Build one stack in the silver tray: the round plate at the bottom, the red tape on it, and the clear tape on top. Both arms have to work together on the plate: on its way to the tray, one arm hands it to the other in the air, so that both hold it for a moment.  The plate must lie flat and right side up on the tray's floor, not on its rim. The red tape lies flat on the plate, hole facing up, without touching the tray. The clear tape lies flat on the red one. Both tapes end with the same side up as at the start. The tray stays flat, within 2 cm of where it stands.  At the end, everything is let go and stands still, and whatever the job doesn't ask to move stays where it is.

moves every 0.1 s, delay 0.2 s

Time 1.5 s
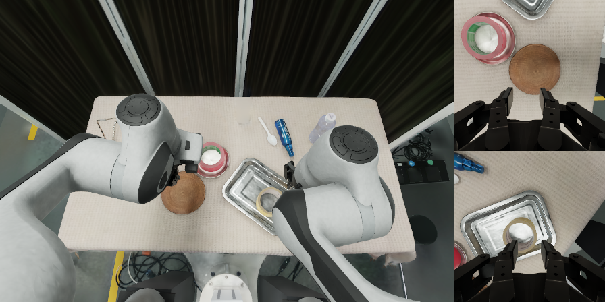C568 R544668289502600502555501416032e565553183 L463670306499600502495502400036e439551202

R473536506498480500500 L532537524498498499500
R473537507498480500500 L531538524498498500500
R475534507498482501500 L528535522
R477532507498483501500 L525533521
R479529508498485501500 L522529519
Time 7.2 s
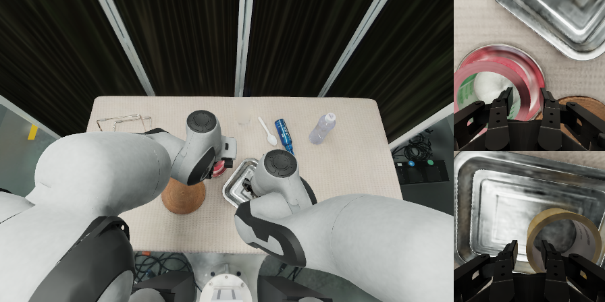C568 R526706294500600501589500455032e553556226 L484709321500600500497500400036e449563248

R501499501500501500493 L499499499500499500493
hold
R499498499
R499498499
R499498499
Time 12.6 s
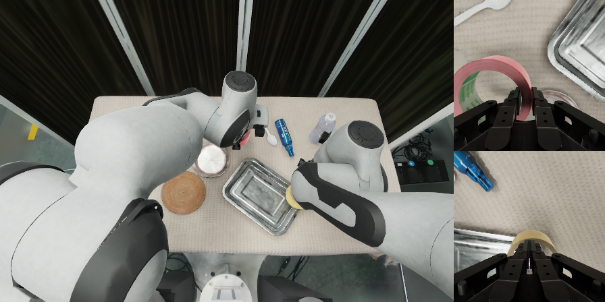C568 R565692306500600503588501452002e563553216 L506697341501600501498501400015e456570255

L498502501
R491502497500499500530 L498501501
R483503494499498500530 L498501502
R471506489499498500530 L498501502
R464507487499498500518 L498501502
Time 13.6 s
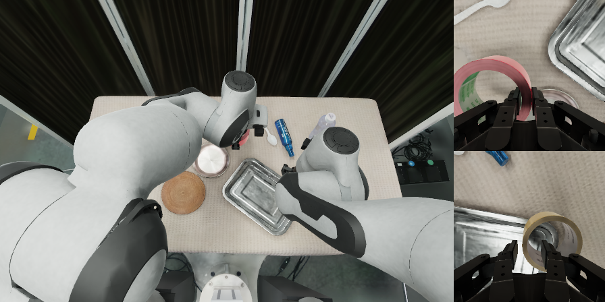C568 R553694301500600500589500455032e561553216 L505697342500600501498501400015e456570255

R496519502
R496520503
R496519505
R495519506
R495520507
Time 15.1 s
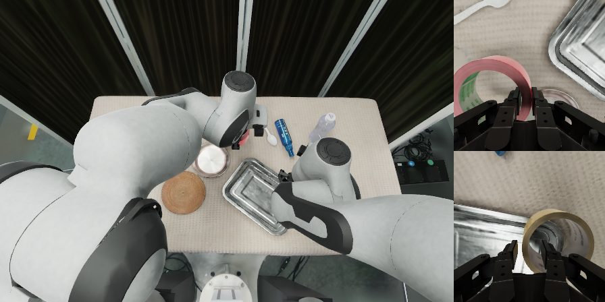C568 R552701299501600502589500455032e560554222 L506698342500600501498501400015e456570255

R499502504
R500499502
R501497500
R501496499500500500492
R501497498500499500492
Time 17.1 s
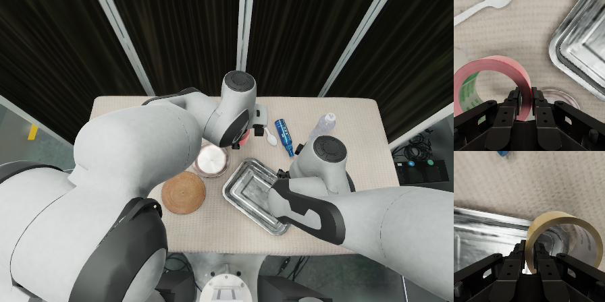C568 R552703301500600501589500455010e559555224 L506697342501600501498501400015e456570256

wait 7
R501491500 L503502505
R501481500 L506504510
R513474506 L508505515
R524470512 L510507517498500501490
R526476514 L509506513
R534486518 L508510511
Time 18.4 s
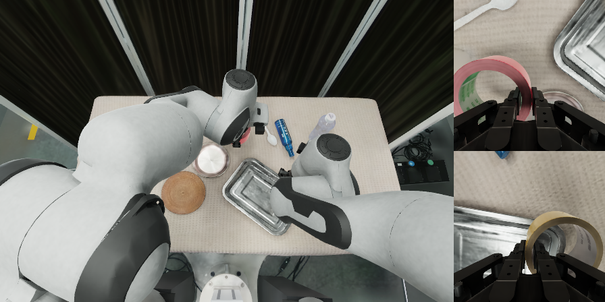C568 R553699301500600501589501454010e560554221 L507698344501600502498502400015e456571257

R538496521 L507513508
R537502522 L506515505
R539512524 L506517505
R539522527 L507518506
R531527525 L507515506
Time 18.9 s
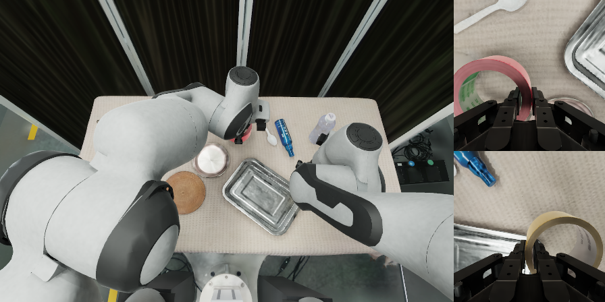C568 R565692305499600503589502454010e563553218 L508702348500600500498500400015e458576262

R521539521 L507513505
R510547518 L506511504
R503546515 L505510503
R501542513 L504510502
R500530513 L503506502
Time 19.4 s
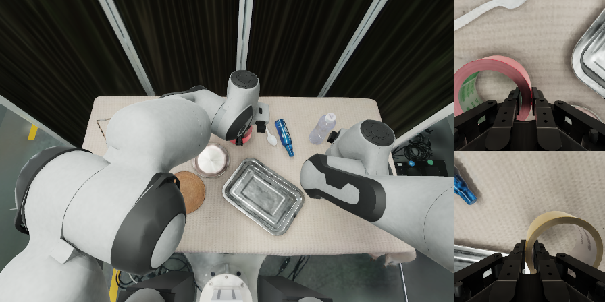C568 R574699309500600502589501455010e564555225 L509708349500600498497498400015e459580265

R499520514 L503503502
R498514514 L503502502
R498511513 L503502502
R498511512500500500522 L503502502501499501521
R498511511500500500522 L503502501501499501521
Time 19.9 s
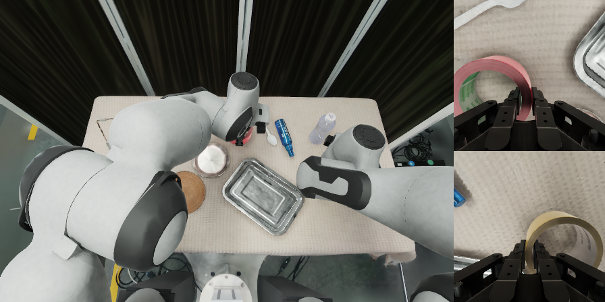C568 R575705309500600501589500455010e564557232 L509710349500600498497498400015e459580266

R499512509500500500522 L502502501501499500521
R500511506499500500513 L501502500501499500513
R500510502 L499502499
R500506500 L498501499
L498500499
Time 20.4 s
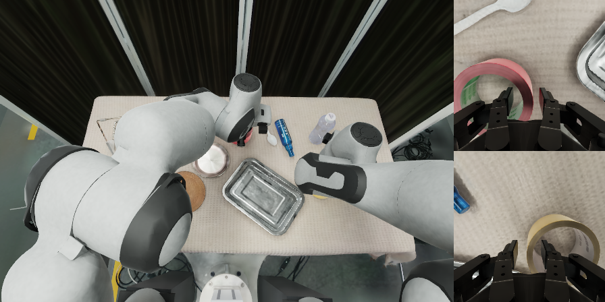C568 R574707312500600502589501455032e563559235 L511710350500600500498500400036e460581266

R500498499 L499499499
R500496499 L499499498
R500495499 L500499498
R500496498 L500499498
R500496498 L500499498
R500483498 L500487498
R500471498 L500474498
R493453499501499503500 L491458498498497500484
R488439499502497507500 L481445497496494499484
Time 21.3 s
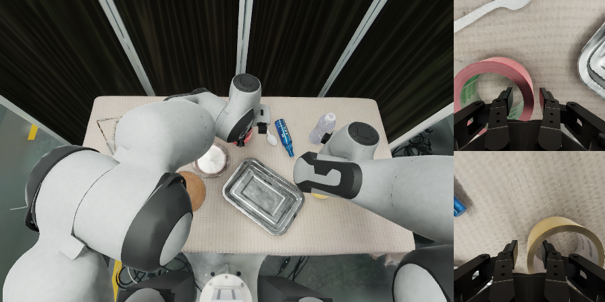C568 R575708313500600501589500455032e563559236 L510710350500600500498500400036e460580265

R480445500503494511500 L467454495493489499485
R474456500504492515500 L456470495492485498500
R474473499503492514500 L455487494492485497500
R474485499502492514500 L453501491491483497500
R473490500502492515500 L454506488490482496500
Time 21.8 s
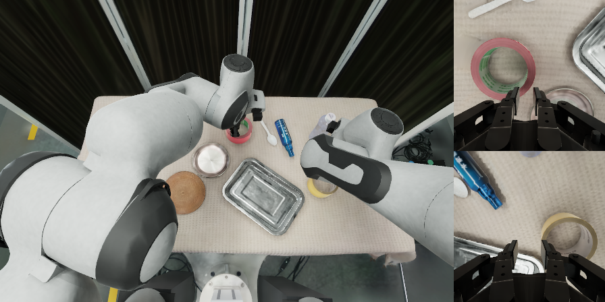C568 R569691315488599506591513460032e564555225 L502697352500600497508497400020e456575262

R475492501502492514500 L460505487490484497500
R474489504502492515500 L460503489491484496500
R472488505503491516500 L459501490491483496500
R475489505502492514500 L466500491492485496500
R473489506503491516500 L471500491492487497500
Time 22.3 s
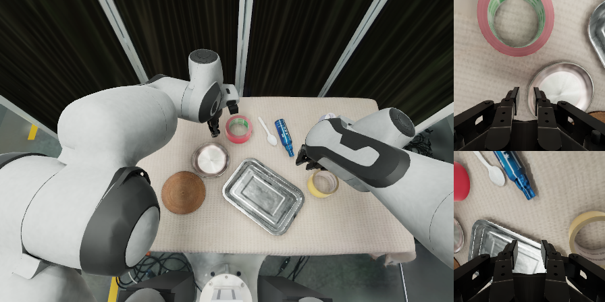C568 R559687316468594508590533471032e564554222 L485700352503599488529488405020e450575263

R469489507503490518500 L477499491493489497500
R466489508503489520500 L488499491495493497500
R469491509503489519500 L496498492496496497500
R477496509502492515500 L502498493497498497500
R482500509501493513500 L504498492497498497500
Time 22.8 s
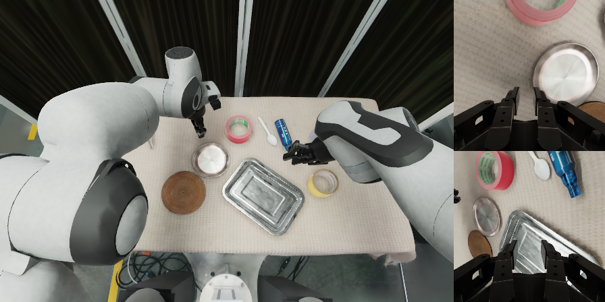C568 R546681319446584509582554485032e564554223 L473701351506598483541482411020e447575264

R484502507500494511500 L504498493498499497500
R486502506499494510500 L504498493498499497500
R488503506499495508500 L503498494498499498500
R490503505499496507500 L502498495
R493504504499497505500 L501497496
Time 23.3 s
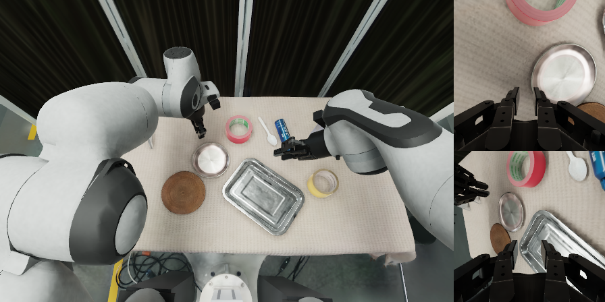C568 R539678321433574507574567494032e564555227 L474701351508598482543480412020e446575264

R494504503499497505500 L500497498
R493503502499497505500 L500497499
R492502503499497506500 L499497499
R494503503498497505500 L499497499
R497505502498497504500 L499498499
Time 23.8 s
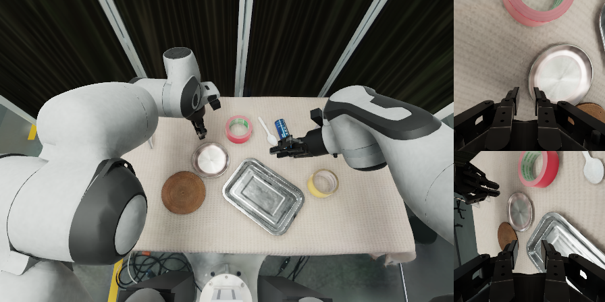C568 R535677322428569506569572498032e564556229 L474701350509598481543479412020e446575263

R499506502498498502500 L499499499
R500506501
R500506500
R500506500
R500506500
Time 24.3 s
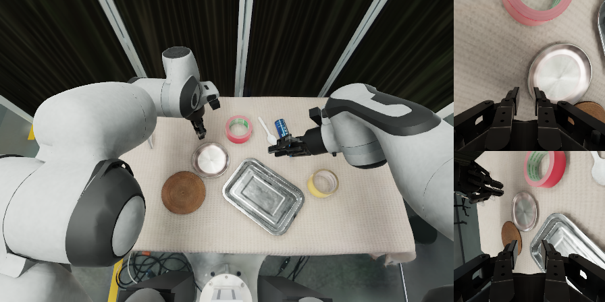C568 R534676322426567505567574499032e564557230 L474700350509598481543479412020e446574263

R501505501
R501503501
hold
hold
R500498499
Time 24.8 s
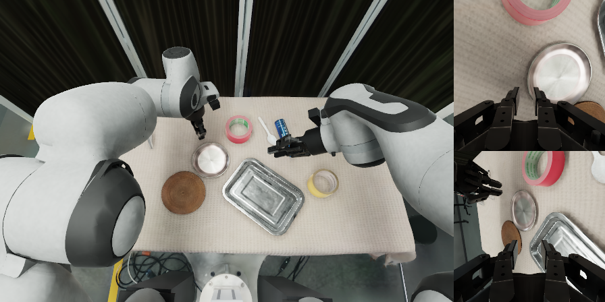C568 R534678323425567504567575498032e564557232 L474700349509598481543479412020e446574263

R500498498
R500498498
R500498498
R501498498
R501498498
R501498498
R501498498 L502511498
R501498498 L503520496
R501498498 L504524495
R501498498 L504527496
R501498498 L504527498
R501499498 L504525500
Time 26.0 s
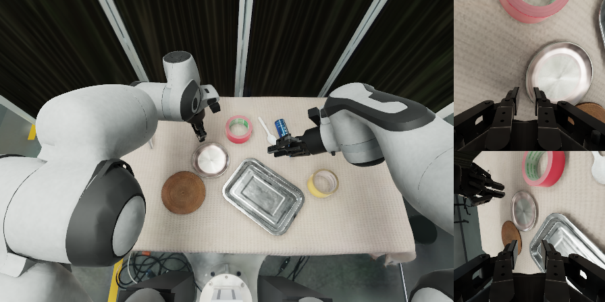C568 R534678323425566504566575498032e564558233 L474703348509598481543479412020e446574263

R500499498 L504522501
R500499498 L504520502
R500500498 L504517502
R500500497 L504516502
R500501497 L504516502
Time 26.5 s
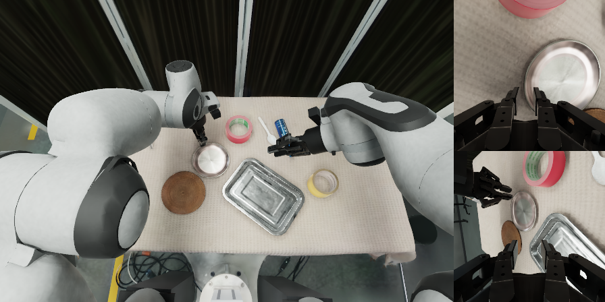C568 R534677323426567504567574499032e564557232 L474709346509598480543479412020e446576265

R500501498 L504516502
L504514502
L504512502
L504510503
L504508503
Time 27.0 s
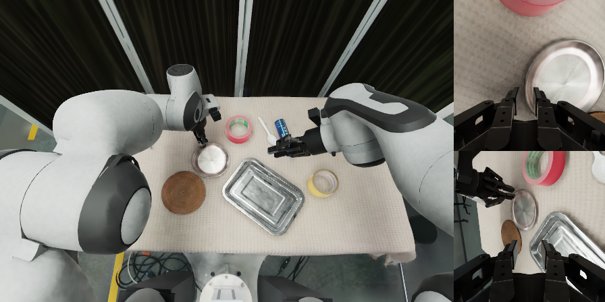C568 R534678322426567503567574499032e564557232 L475712346509598480543479412020e447578266

L503508503
L503508503
L503507503500501500480
L503506503500501500480
L502503503500500500482
L500502504500500500492
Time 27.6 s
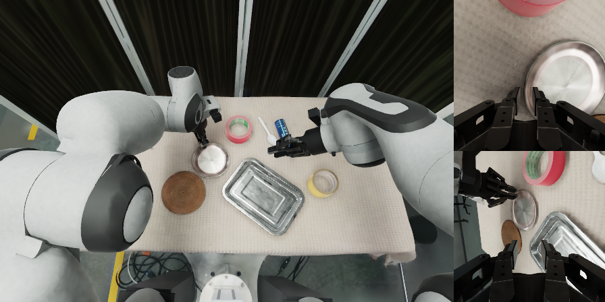C568 R534678322426567503567574499032e564557232 L475714346509598481543479412013e447578267

L499502503500500500492
L499502503500500500492
L499502503
L499502503
L499502502
L499502501
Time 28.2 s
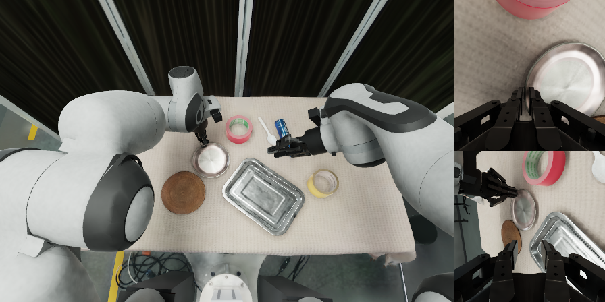C568 R534678322426567503567574499032e564557232 L476714346509598481543479412008e447579267

L499502500
L499502500
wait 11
L499497500497500499492
L499491500493500497492
L500482499487499494492
L500473498483499492492
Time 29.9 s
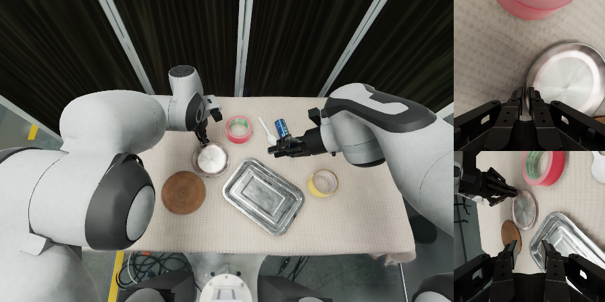C568 R534678323426567504567574498032e564557232 L476714347510597480542478412008e447579268

L501464498480499490493
L504458499479498488493
L517453496479497488493
L529451492479496488494
L535458490484496490494
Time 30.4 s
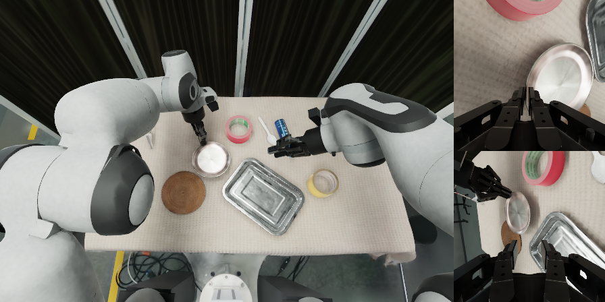C568 R534678323426567504567574498032e564557232 L476706345519589459540455420007e445584272

L534465490488495493494
L529472490491495496494
L522475489493495498494
L516476490494496499494
L510478492495497500494
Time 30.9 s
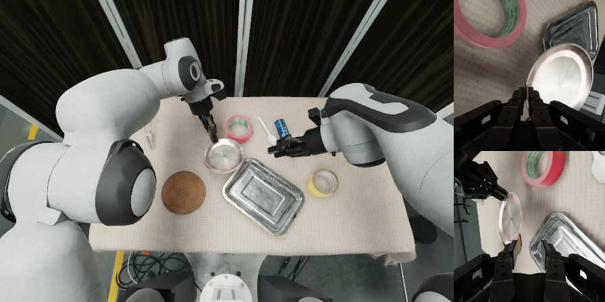C568 R534678323426567504567574498032e564557232 L488697342530579446536438430007e444588275

L508478493496497501494
L508479493496497501494
L508479493496497501494
L509479492496497501494
L509479492496497501494
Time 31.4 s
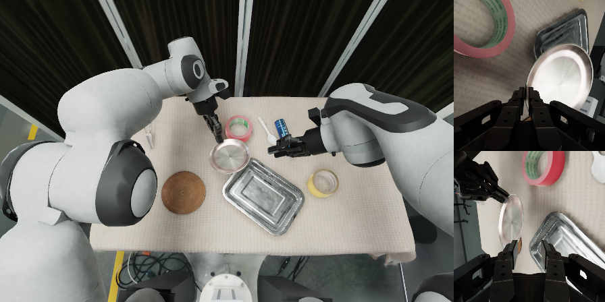C568 R534678323426567504567574498032e564557232 L492694341532576444536436432007e445588275

L508480493496497501494
L505481493496497501494
L503482494497498501494
L501483495497498501494
L501483495497498502494
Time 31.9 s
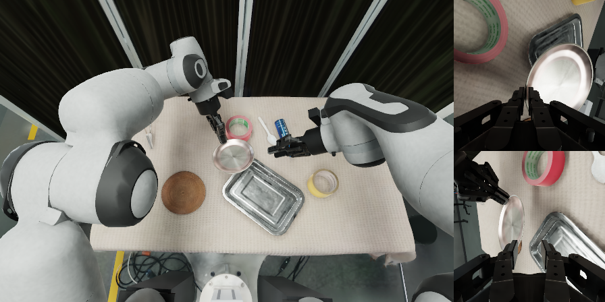C568 R534678323426567504567574498032e564557232 L495693340534575443536434434007e445588275

L501483495497498502494
L500485496
L499488497
L496492497
L495495497
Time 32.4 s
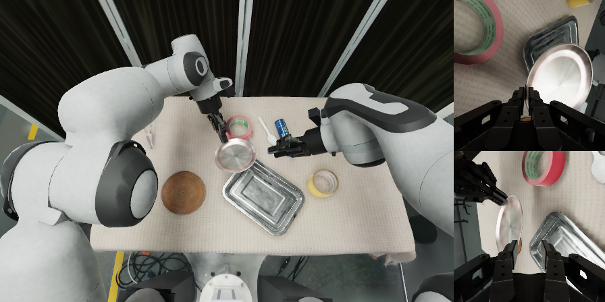C568 R534678323426567504567574498032e564557232 L496691340534574442538433437007e445588275

L495497497
L497500496
L498502496
L499503495
L499502497
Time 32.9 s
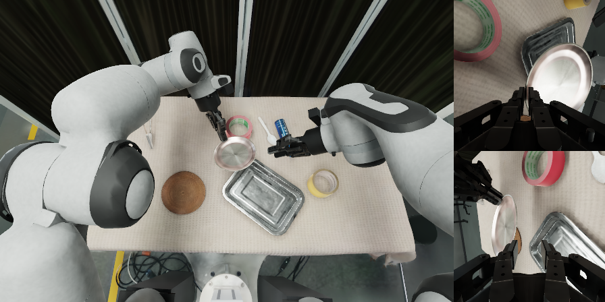C568 R534678323426567504567574498032e564557232 L496688340535573442538432437007e444587274

L498502499
L498501501
L499501502
L500501502
hold
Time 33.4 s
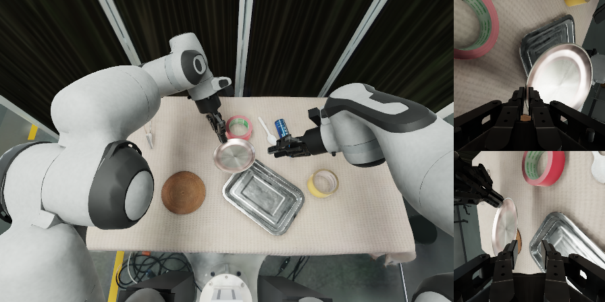C568 R534678323426567504567574498032e564557232 L495688338534573441538432437006e444586274

hold
hold
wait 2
R497499500497500499500
R494498501494500497500
R489496502489500494500
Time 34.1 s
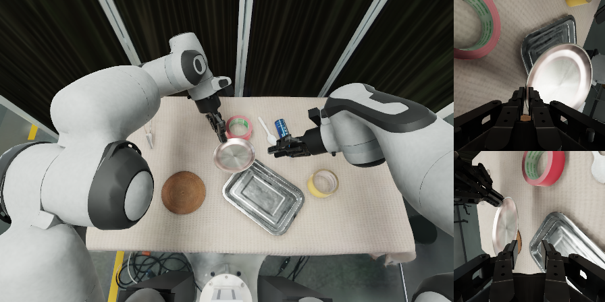C568 R534678323426567503567574498032e564557232 L495689339534574442538433437006e444586274

R486494503486499491500
R481495504484499490500
R478496504483498489500
R484499503487498493500
R487506502491498496500
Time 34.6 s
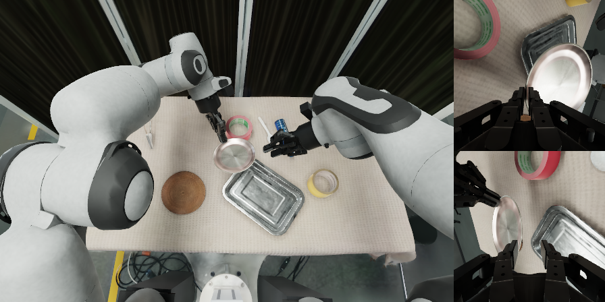C568 R530676323432573495573567487032e562557232 L495689339534574442538433437006e444586274

R491513501494498498500
R494518499495498499500
R494519500496498499500
R493518501497498499500
R492517502498498499500
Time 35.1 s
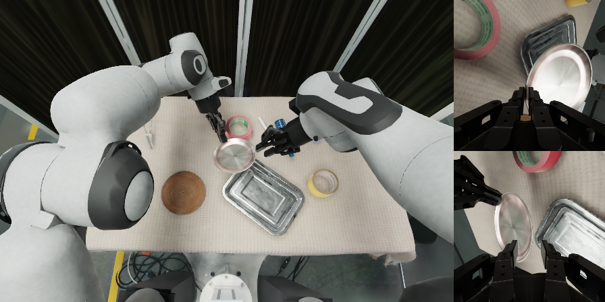C568 R525675322435575489576563481032e561558233 L495689339534574442538433437006e444586274

R492516503
R492516503
R494514503
R495512503
R496510504499499500493
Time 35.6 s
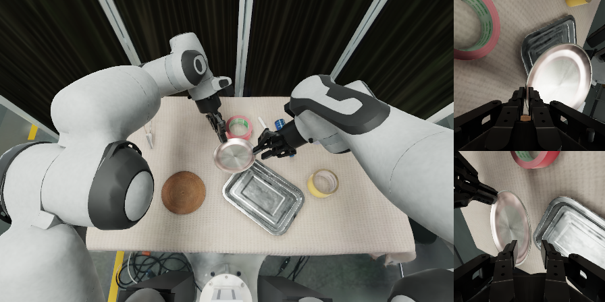C568 R523678321436576487577562482032e560559235 L495689339534574442538433437006e444586274

R497509504499500501493
R497508504499500501493
R499505505
R500502505
R500499504
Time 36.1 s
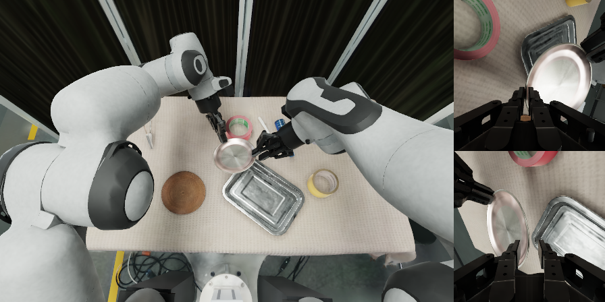C568 R522681321437576486577561482024e559559236 L495689339534574442538433437006e444586274

R501497502
R500497500
R500497499
R499498498
R499498497500499500476
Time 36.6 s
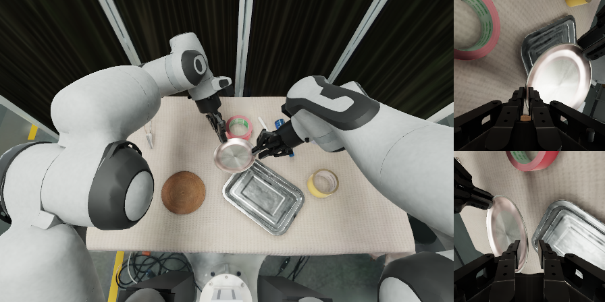C568 R522682323436576487577561481024e560560238 L495689339534574442538433437006e444586274

R499498497500499500476
R500498497500499500477
R500498498500499500491
R501498498500499500495
R501498498500499500495
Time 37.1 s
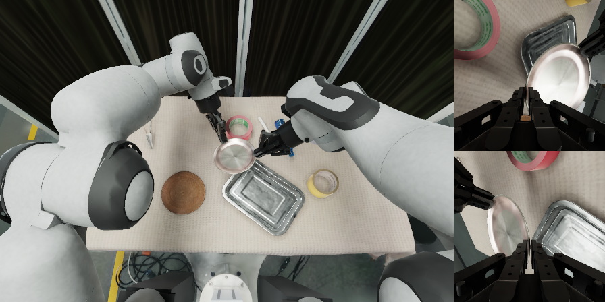C568 R522682323436576486577561481005e560560238 L495689339534574442538433437006e444586274

R501498498500499500495
R501498498
R501498498
R501498498
R501498498
R501498498
R501499498
R501499498
R501499498
R501499498
R501499498
R501499498
R501499498
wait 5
L499500501501500500524
L499501501501500500524
L499501501501500500524
L500499499500500499513
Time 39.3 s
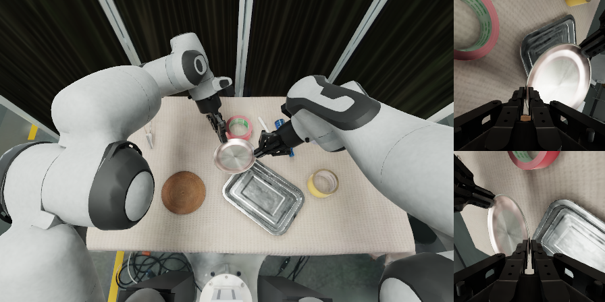C568 R522681322436575485577562482005e560560238 L495689339534574442538433437012e445586274

R500504503 L503498497
R500505504 L504498496
R500505504 L503498496
R500505505 L503498497
R499504504 L502498497
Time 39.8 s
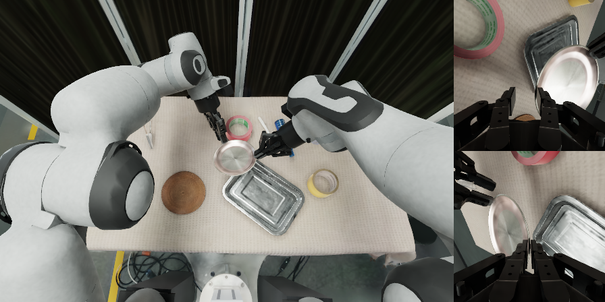C568 R522680321436575485577562482005e560560237 L495689340534575443539434436030e444586274

R498503504 L502498497
R498503503 L501498497
R497502503 L500498498
R497502502 L495489505
R497502502 L491480514
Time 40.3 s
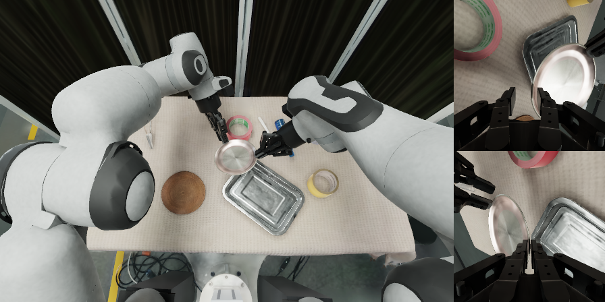C568 R523681322436576486577561482005e560560237 L495689339534575443538433436030e445586274

R497502502 L493480528506498504506
R498502502 L496483540513496509506
R504506495501502500495 L503495542518495514505
R511509487503503499495 L508506539521495517500
R520513476506504498495 L511511531520495518500
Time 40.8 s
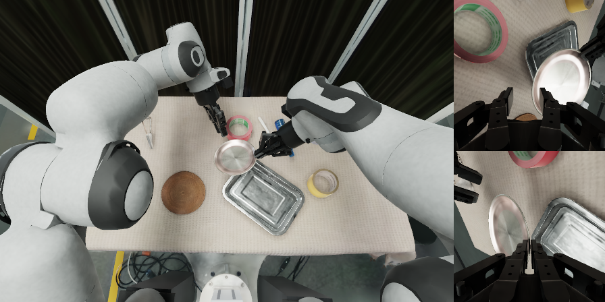C568 R522681322436576486577561482005e560560237 L494685346533578448540438433036e445586273

R526514466508504498495 L511512526519495517500
R527509462509503498495 L506511519516495516500
R530504458510503498495 L502509518516495515500
R531501457510503498495 L499508518516495515500
R530499458510504498495 L499506518516495514500
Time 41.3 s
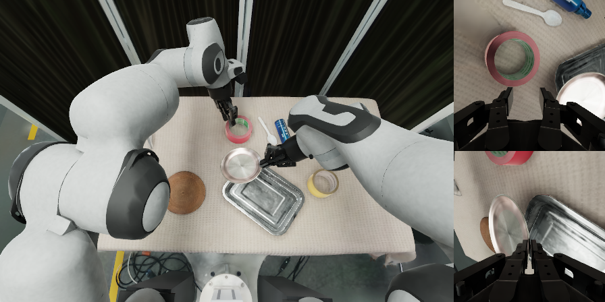C568 R528690316439579493578559481005e560559235 L501689358522592469552462424036e451585272

R527499461510503498495 L499505516515495513500
R524498465509503498495 L499504514514495512500
R519497470508502499495 L498502512512495510500
R516496476508501500495 L497501510510496509500
R513494480507500500495 L496499508509497508500
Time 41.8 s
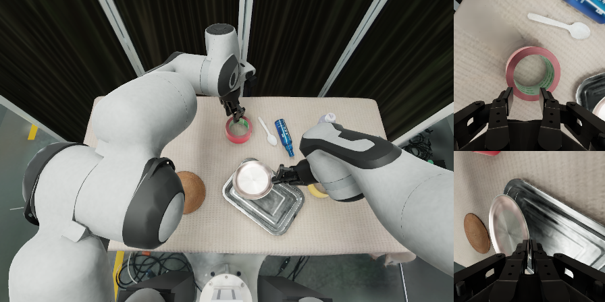C568 R538695303442582503580557481005e562555226 L504693364511598485559482421036e457585270

R510493486506500500495 L495498506507497507500
R509492488505500500495 L495498505506497506500
R508492489505500501495 L495498505506497506500
R508492489505500501495 L495499506506497506500
R508492489505500501495 L496499506507497506500
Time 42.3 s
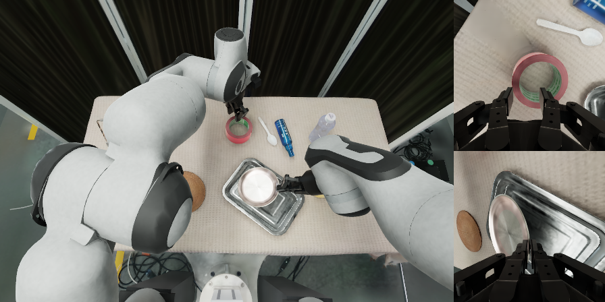C568 R542697298444582507580557482005e563554223 L505695367506600492561490421036e460585269

R509492489506500500495 L496500506507497506500
R507491490505500500495 L496500505506497505500
R505490492505499501495 L496499504504498504500
R503489494504499501495 L495498503504498504500
R503489496504499501495 L494497504503498504500
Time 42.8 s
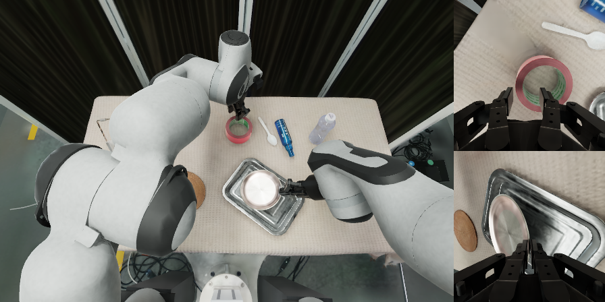C568 R544698296445583510581556482005e563554221 L505695368503600496562495422036e461585269

R503489496504499501495 L494497503503498503500
R502489496504499501495 L495497503503498503500
R502490496503500502495 L496497502503498503500
R501492497 L497498500502499502500
R499495498 L499498498
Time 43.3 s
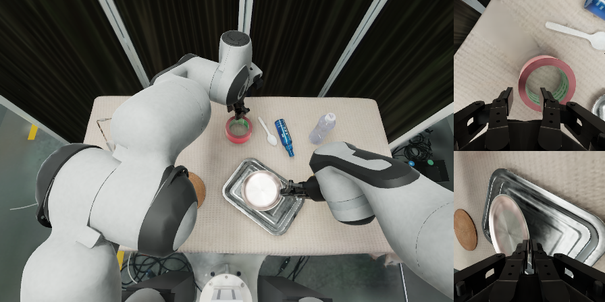C568 R544697295445583511581556484005e563553220 L504695369501600498563498422036e461585269

R498498499 L499498498
R498501500 L498498499
R499502501 L498499499
R499503501
R500503501
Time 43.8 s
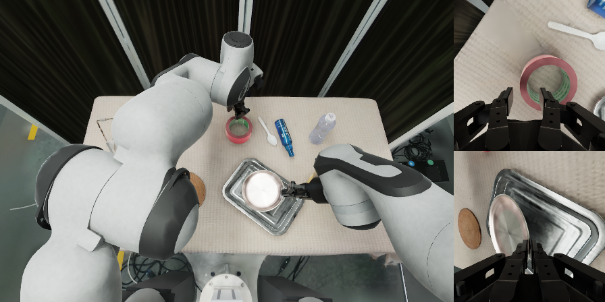C568 R544695294444582513580558485005e563552216 L504695369500600500564500423036e462584268

R500503502
R501503502
R501503502
R501503502
R501503502
R502513501 L498510503
R503524500 L496521505
R504530500 L496531505
R505532501 L497536506
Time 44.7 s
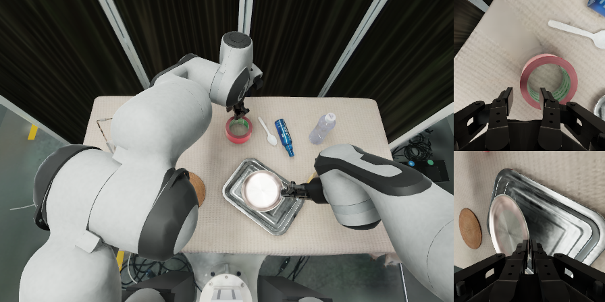C568 R544695294443581513580559484005e563553217 L504695369500600500564500423036e462584268

R506529503 L498537506
R505522505 L499530506
R504519505 L500525506
R503516505 L500519507
R503515504 L500516507
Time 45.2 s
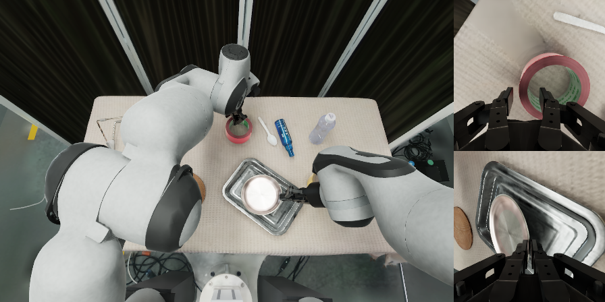C568 R545704293442580512579559484005e563555226 L503705368499600499564500423036e463587270

R503513504 L500513507
R502513503 L500511508
R502513503 L500509508
R502515503500499497495 L500508508
R502516502500499497495 L500507508
